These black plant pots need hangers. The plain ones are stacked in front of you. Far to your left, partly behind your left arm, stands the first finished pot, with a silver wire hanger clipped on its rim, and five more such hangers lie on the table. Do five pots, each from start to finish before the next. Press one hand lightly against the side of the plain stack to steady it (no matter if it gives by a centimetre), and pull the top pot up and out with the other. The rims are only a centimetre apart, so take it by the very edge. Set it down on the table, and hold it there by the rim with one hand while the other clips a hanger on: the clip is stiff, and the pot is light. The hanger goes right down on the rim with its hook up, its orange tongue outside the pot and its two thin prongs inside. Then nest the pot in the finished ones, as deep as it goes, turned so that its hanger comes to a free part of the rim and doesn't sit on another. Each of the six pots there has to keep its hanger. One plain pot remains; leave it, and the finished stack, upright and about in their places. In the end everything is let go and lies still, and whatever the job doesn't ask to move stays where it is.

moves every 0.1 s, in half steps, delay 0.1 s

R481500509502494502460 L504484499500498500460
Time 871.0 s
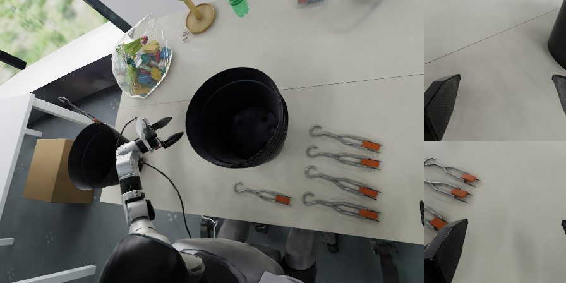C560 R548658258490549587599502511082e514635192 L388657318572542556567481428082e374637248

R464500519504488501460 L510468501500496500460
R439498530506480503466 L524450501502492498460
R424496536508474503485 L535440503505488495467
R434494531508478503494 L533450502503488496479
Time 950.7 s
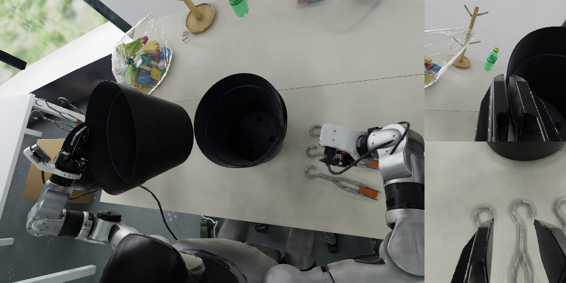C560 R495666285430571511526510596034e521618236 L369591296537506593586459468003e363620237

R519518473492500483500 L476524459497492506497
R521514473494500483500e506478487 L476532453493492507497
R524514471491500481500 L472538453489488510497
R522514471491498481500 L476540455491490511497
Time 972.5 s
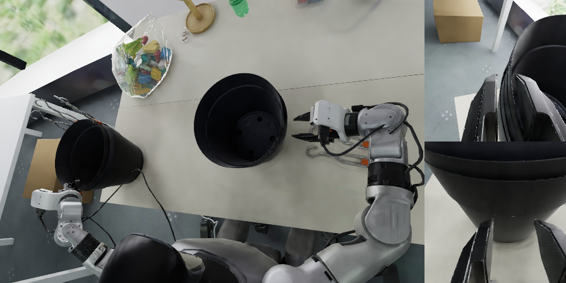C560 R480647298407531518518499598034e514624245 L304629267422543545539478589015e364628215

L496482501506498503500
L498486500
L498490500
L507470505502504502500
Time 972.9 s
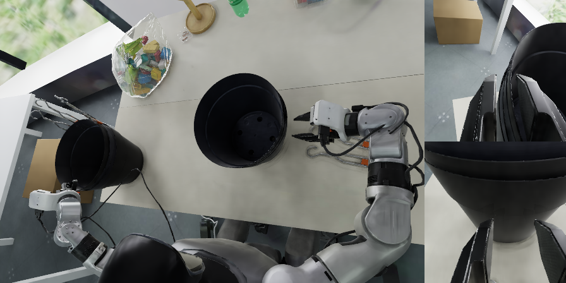C560 R480647298407531518519499598034e514624245 L303628267421541546539475589016e364628215

L513448508502510502500
L537440521504526501500
L555444531506538499500
L570462541508544499500
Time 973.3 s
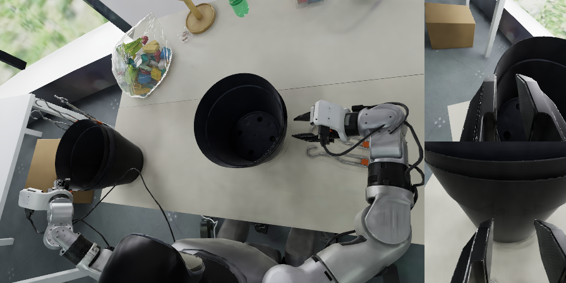C560 R480647298407531518519499598034e514624245 L306619269424538553546474585016e363624215

L579470548508548501500e500508512
L559486533504534501500e500516516
L556496529502532500500
L563506532498532500500
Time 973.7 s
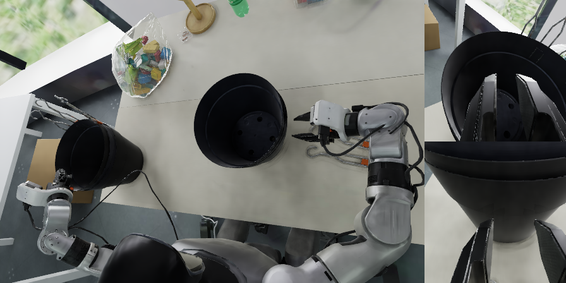C560 R480647298407531518519499598034e514624245 L317613276439534571565470570016e363625217

L561504534500530500500
L568506539502532500500
L572512543500534498500e503518522
L576514544500534498500e503520524
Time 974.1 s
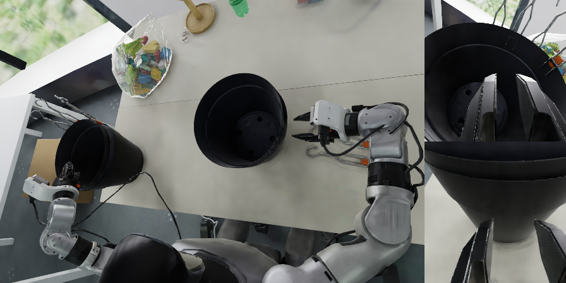C560 R480647298407531518519499598034e514624245 L326613281451533581576470558016e363626218

L576518544498532500500
L578524544496532501500
L581522548496532501500
L561516536498524498500
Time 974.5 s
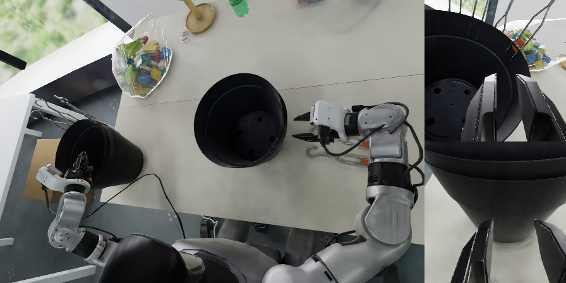C560 R480647298407531518519499598034e514624245 L338615289466532589585470543016e363629221

L561516536498522498500
L568516539500524498500
L578520544498528500500
L561518532498522500500
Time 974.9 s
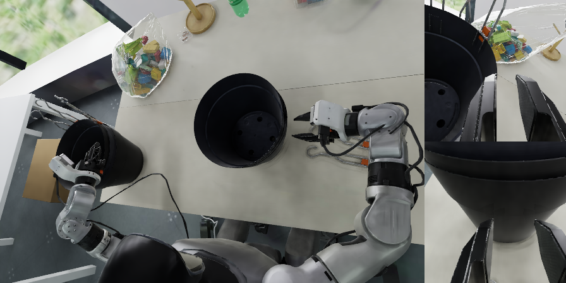C560 R480647298407531518519499598034e514624245 L348616295478532592590470531016e364630224

L563518532498520500500
L569516535498522498500
L580520540498526498500
L561518530496520499500e506510527
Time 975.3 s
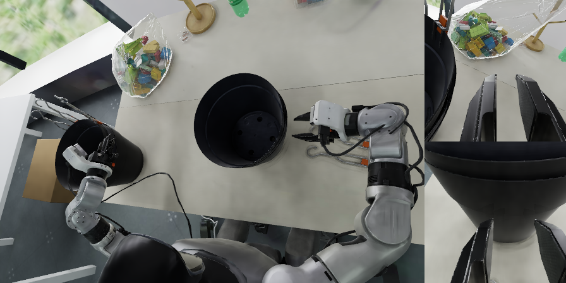C560 R480647298407531518519499598034e514624245 L359618301490532594593470520016e364631227

L562516528498520500500e508510529
L568520529496520503500
L579526534495524505500
L560518526496518503500
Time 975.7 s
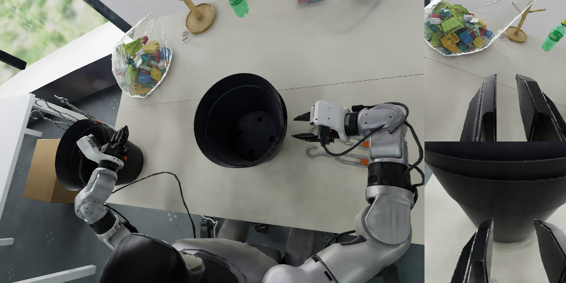C560 R480647298407531518519499598034e514624245 L370620307502533595595471509016e365632231

L562516524496518503500
L570514525496520503500
L583512529499524504500
L561512522498518502500
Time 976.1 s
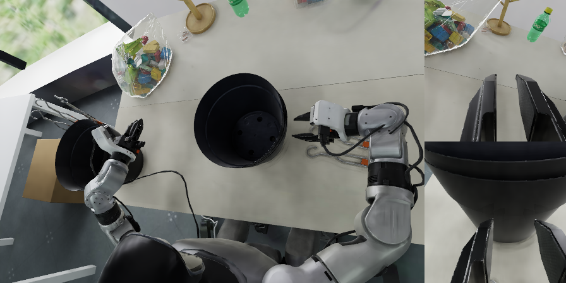C560 R480647298407531518519499598034e514624245 L381622312512534593596472498016e366632236

L563514520496520503500
L571512521497522504500e518504542
L586512523497526504500e523506551
L561516516495518505500
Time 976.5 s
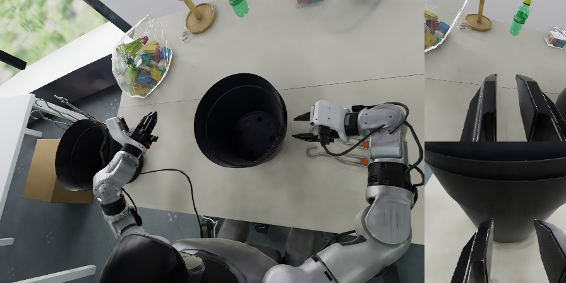C560 R480647298407531518519499598034e514624245 L393623315523534591595474486016e368631242

L562520512493518507500
L570514511495520507500
L582510513497524504500
L564512510497518504500
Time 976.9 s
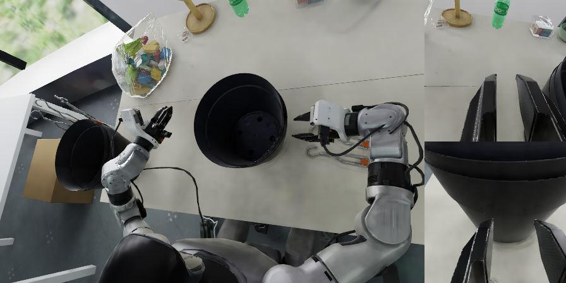C560 R480647298407531518519499598034e514624245 L405624318532537587594476475016e371631248

L555510507497516504500
L551504503499514504500e527506533
L549502504499514504500e529506533
L541502503499512504500
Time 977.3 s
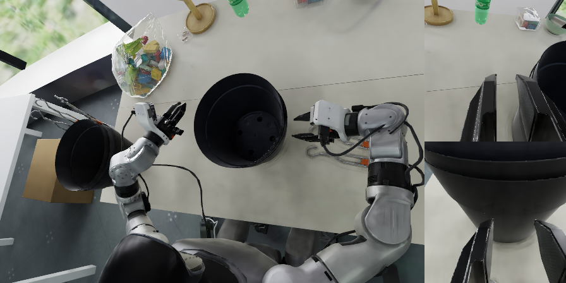C560 R480647298407531518519499598034e514624245 L415626319540538583592477467016e374631253

L531502502499510506500
L528500500499510504500
L526498501500508502500
L526498501500508500500e520506517
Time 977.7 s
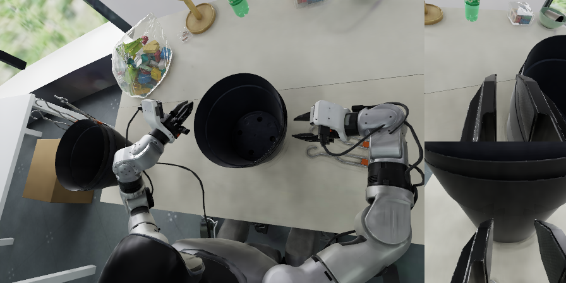C560 R480647298407531518519499598034e514624245 L419626319543540581590479463016e377632256

L526496501500508500500e523506519
L523494503500506502500
L515490504
L512494502
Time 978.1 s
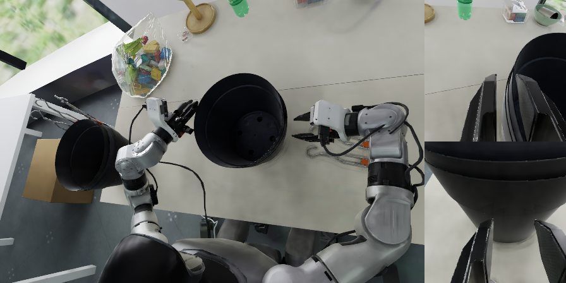C560 R480647298407531518519499598034e514623245 L422626320545541579589479460016e379632258

L510496499
L510494499
L510494499
L508494499
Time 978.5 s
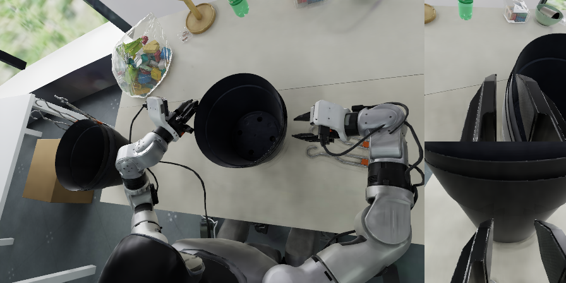C560 R480647298407531518519499598034e514623245 L422626320544541580590480460016e380632259

L506496499
L504498499
L504498499
hold
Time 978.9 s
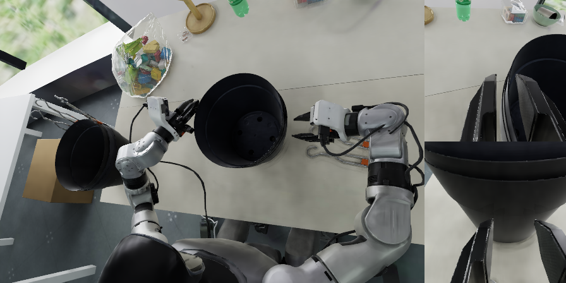C560 R480647298407531518519499598034e514623245 L423626320545541579589480459016e380632259

hold
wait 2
R492500501 L500508500502502500500
R488500502 L502514500
R484502502 L500518500504500497500
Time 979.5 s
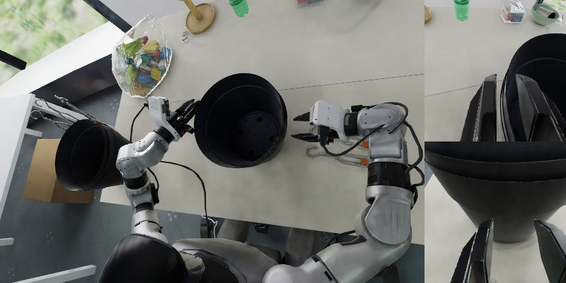C560 R479647298406531518518499598034e515623245 L424627319546541579589480458016e380633259

R490502501 L500508500
R490504501 L498506500
R490504501 L498508500
R490504501 L498510500
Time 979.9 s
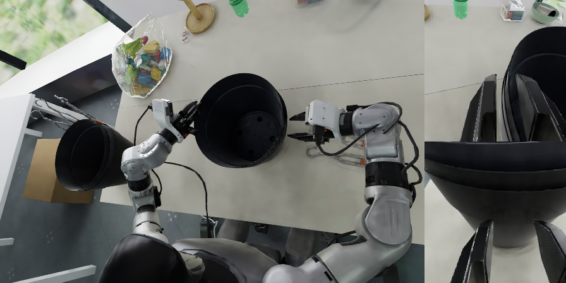C560 R477646299406530518518499598034e515623245 L424630319547540579588480458016e380635257

R490504499 L498504500
R490504499 Le508510501
R494504501 Le508510501
R498504500
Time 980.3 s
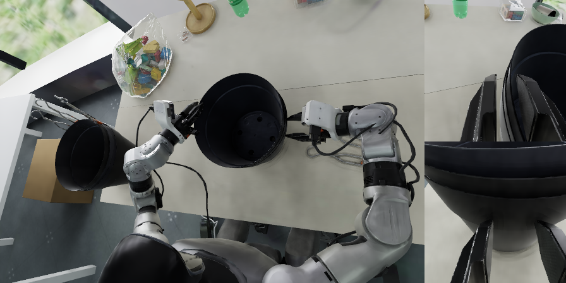C560 R476646299406530518518499598034e515623245 L424631319547539579588479458016e381636257

R498504500 L496498501502498502484
R498504500 L500498500502500500484
R498504500 L500500500500500500494
hold
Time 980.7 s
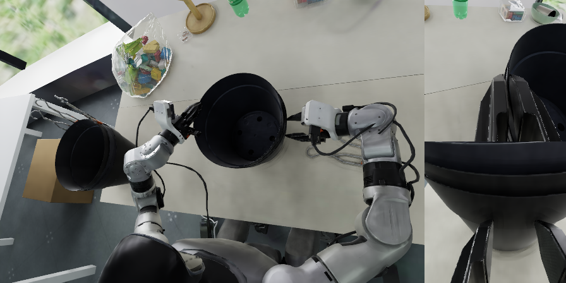C560 R476647299406531518518499598034e515623245 L424631319547539579588480458003e381637257

hold
hold
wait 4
L500478500
L500456500502500498497
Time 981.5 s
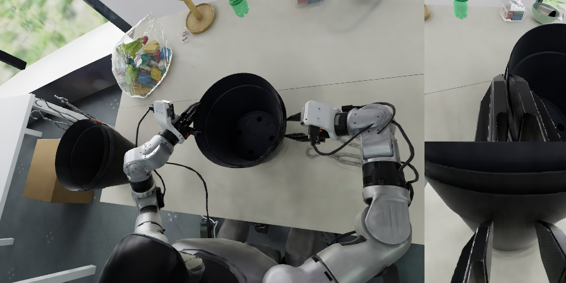C560 R476647299406531517518499598034e515623245 L424630319546539579589480458003e381636257

L496430501505504491497
L494422501506506485497
L490422501506506485497
L496438501504504487497
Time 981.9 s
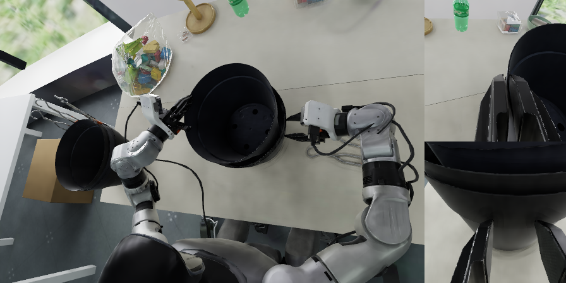C560 R476647299406531517518499598034e515623245 L423619320549534580587478457003e381631260

L492450501504504487497
L490458499504504485497
L486460500506504485497
L490464499506504487497
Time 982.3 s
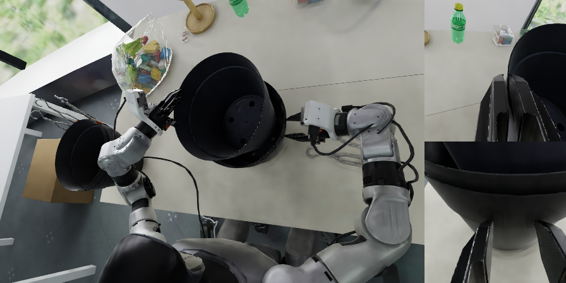C560 R476647299406531517518499598034e515623245 L421611321552529580585473455003e380627262

L492470501505504489497
L492474501505502493497
L492478501503500494497
L494478501503500494497e507498505
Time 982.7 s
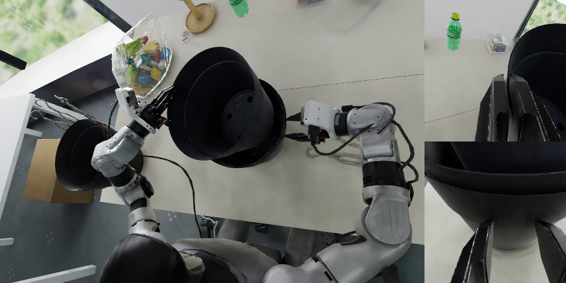C560 R476647299406531517518499598034e515623245 L420606321555524580582469452003e380626262

L494478501503502494497e507498507
L496480501503502494497
L496490501
L500494500
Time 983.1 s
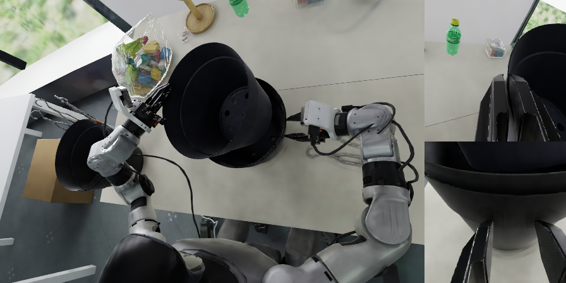C560 R476647299406531517518499598034e515623245 L418603321556521580581468452003e380626262

L502496500
hold
hold
R515498494500502498500 L486472500505502491497
R533496490499502496500 L470446500510502483497
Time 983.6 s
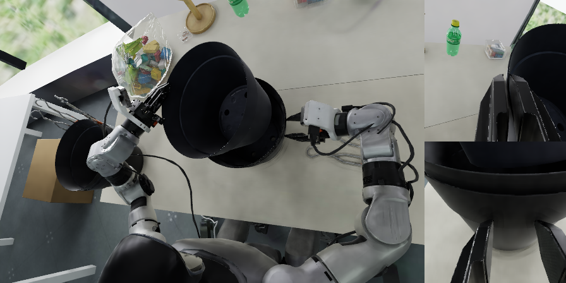C560 R476647299407531518518499598034e515623245 L418602321556520580581467451003e380625262

R529496490 L472454500508500485497
R528504486497502492500 L461458497506496487497
R536510483496504486500 L451456492506496487497
R543514476495504480500 L438444488508494485497
